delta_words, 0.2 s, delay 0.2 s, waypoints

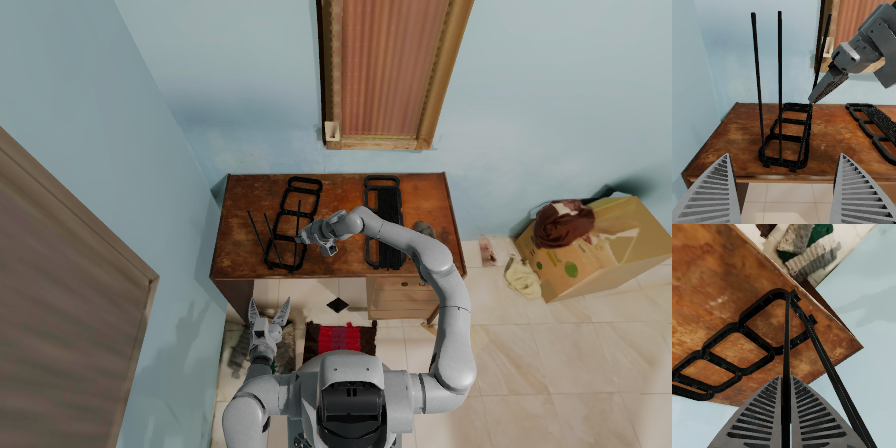R -159 1267 706, -52 79 32, -70 -18 -69, 8. L -238 1239 435, -2 37 93, 100 -1 2, 119. Camera 1513, -1 85 52, 100 1 0

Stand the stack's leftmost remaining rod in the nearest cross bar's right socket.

R left 26 up 1 near 27 tipaway 6 tipright 6 close 8
